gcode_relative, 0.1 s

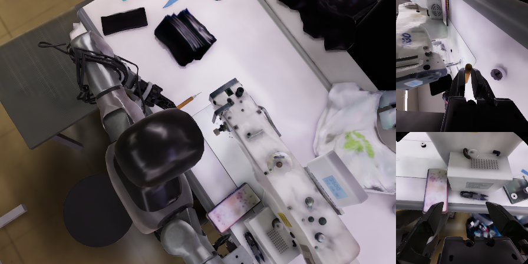R 76 -264 93, 67 6 -74, 8 -100 0, 81. L 132 171 62, 46 -75 -48, -22 43 -88, 11. Camera 55 -92 1051, 10 16 -98, 85 -53 0

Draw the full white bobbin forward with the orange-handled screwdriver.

T1 G91 G1 X0.0 Y0.0 Z0.0 A0.0 B0.0 C0.0 S81.8
T2 G91 G1 X0.5 Y-3.7 Z0.5 A-0.8 B0.2 C1.2 S0.0
